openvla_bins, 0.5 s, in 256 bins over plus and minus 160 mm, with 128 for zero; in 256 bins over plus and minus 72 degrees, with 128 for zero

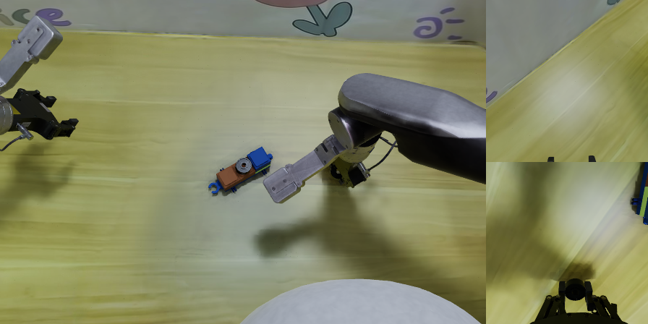R 164 15 1094, 0 29 96, -50 -83 25, 25. L -292 -77 1018, 35 -9 93, 71 67 -20, 46. Camera 1087, 0 -29 -96

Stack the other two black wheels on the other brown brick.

38 105 114 127 128 127 68 128 128 128 128 128 128 171
